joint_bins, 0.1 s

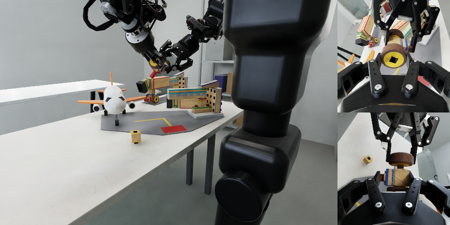R joints 114 -19 -47 104 -114 -19 -13, 360 38 255, 30 79 -54, 81 9 58, 59. L joints -111 44 51 -106 106 23 -5, 364 77 270, 34 -78 -53, -91 -12 -40, 52. Camera -131 587 296, 62 -73 -29, -77 -64 0

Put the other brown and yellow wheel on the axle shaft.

128 128 128 128 129 128 128 55 128 128 128 128 128 128 129 33
